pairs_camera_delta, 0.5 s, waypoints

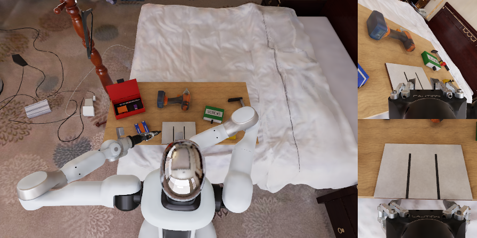R -1 162 1344, -1 1 100, 100 0 1, 95. L -123 75 1248, 75 -26 61, 62 -3 -78, 35. Camera 1376, 1 -51 -86

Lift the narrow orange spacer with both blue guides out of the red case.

R: position x=+0 y=-3 z=+2 rotation rx=+0.1 ry=+0.1 rz=-0.1 grip=+1 | L: position x=-6 y=+0 z=+5 rotation rx=-1.0 ry=-1.5 rz=+5.4 grip=+7
